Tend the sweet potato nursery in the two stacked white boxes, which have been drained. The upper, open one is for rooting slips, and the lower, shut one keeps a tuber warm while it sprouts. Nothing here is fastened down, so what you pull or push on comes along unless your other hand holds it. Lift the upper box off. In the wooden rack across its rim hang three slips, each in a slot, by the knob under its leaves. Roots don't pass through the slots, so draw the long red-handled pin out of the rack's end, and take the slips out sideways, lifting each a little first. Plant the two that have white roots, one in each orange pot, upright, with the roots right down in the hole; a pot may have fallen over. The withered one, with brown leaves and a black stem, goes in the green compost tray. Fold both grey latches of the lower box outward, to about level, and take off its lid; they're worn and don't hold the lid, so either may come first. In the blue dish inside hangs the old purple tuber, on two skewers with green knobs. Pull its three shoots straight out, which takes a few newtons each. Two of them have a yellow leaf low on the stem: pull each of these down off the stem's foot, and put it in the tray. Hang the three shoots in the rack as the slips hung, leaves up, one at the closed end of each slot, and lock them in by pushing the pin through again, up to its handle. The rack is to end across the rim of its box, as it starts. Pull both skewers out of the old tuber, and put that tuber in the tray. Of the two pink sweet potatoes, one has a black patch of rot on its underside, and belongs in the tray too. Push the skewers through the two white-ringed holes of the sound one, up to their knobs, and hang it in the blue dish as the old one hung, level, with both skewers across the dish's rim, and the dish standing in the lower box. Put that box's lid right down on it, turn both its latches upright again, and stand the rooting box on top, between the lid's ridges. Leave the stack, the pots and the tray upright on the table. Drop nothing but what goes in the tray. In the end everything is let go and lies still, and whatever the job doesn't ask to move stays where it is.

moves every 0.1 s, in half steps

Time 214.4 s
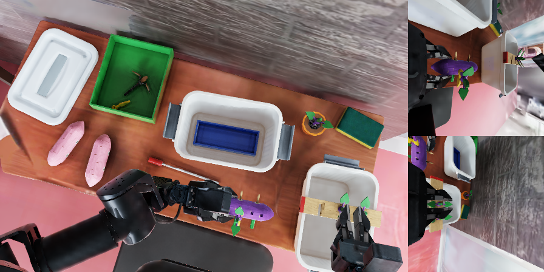C580 R579712247517553583598500480018e563656120 L520750249571569485480499402043e412686216

L503426501
L501458502
L501484502
hold
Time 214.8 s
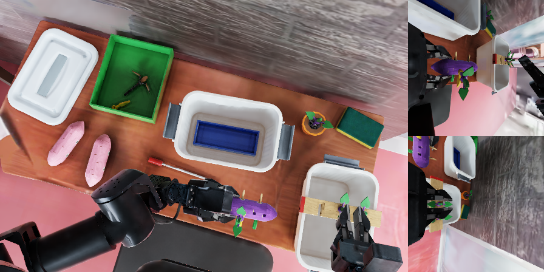C580 R579712247517553583598500480018e563655120 L520743249571568485480500402043e411686216

hold
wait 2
R483488496511494494500 L505492502505492496490
R469474492520488486500 L508486504510486492490
R438474476526478479500 L511474502515478484490
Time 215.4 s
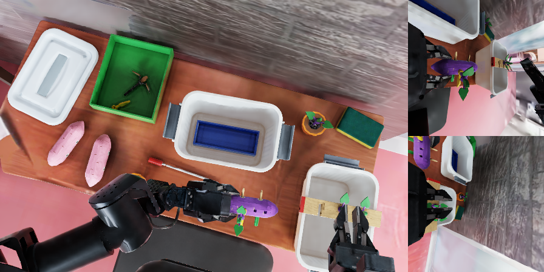C580 R575706247516541590599493486018e562652118 L521741251575566495487506401043e410685212

R420470470535472474500 L515464505519470478490
R403486464535470474500 L516460503518468478490
R398498461535472474500 L518458502518468478490
R395500465537472473505 L521454505519468478490
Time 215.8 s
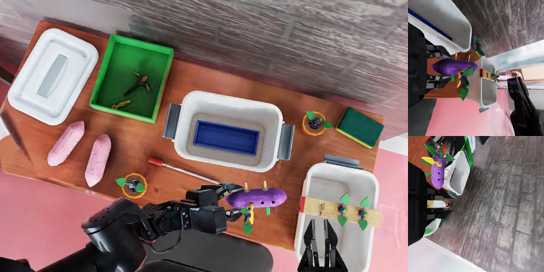C580 R558701241504515599597476500018e561648116 L524734253582554519509520402043e408683201

R394502467539472473505 L520456503518468478490
R394502469541472472505 L521452505518468478490
R393504472541472472500 L521452505519470478490
R418508482531478480500 L519464499515478484490
